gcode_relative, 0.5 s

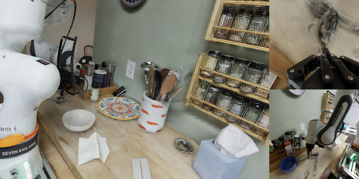R 309 410 22, 0 21 -98, -85 51 11, 5. Camera -84 -513 495, 69 62 -37, 71 -68 17

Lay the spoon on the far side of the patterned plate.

G91 G1 X1.0 Y0.2 Z7.1 A0.0 B0.0 C0.0 S0.2
